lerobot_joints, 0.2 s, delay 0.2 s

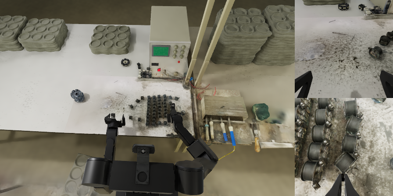R joints -25 28 43 -94 -34 -30 60, 488 -187 39, 57 9 -82, 15 -99 0, 4. L joints -3 -6 2 105 4 0 -31, 453 233 93, 95 1 -32, 0 -100 -2, 99. Camera -95 -35 1268, 51 3 -86, 3 -100 -1
{"right_j1.pos": -25.1, "right_j2.pos": 28.0, "right_j3.pos": 42.8, "right_j4.pos": -94.0, "right_j5.pos": -34.5, "right_j6.pos": -30.0, "right_j7.pos": 59.8, "right_grip.pos": 4, "left_j1.pos": -3.1, "left_j2.pos": -5.6, "left_j3.pos": 1.7, "left_j4.pos": 105.3, "left_j5.pos": 4.5, "left_j6.pos": 0.3, "left_j7.pos": -31.4, "left_grip.pos": 99}

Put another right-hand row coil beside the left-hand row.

{"right_j1.pos": -25.4, "right_j2.pos": 29.3, "right_j3.pos": 42.0, "right_j4.pos": -95.5, "right_j5.pos": -34.6, "right_j6.pos": -29.7, "right_j7.pos": 61.8, "right_grip.pos": 0, "left_j1.pos": -3.1, "left_j2.pos": -5.6, "left_j3.pos": 1.7, "left_j4.pos": 105.3, "left_j5.pos": 4.5, "left_j6.pos": 0.3, "left_j7.pos": -31.4, "left_grip.pos": 99}
